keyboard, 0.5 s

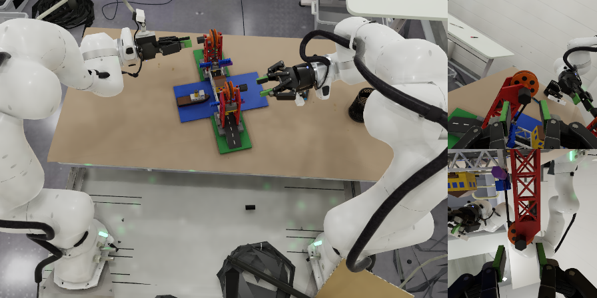R 136 877 649, -96 14 -24, 24 -1 -97, 38. L -97 865 817, 97 0 24, 20 -53 -82, 38. Camera 1051, 2 90 44, 100 -2 0

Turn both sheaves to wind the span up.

R> a13 r7 s2 k2 j6 L> x1
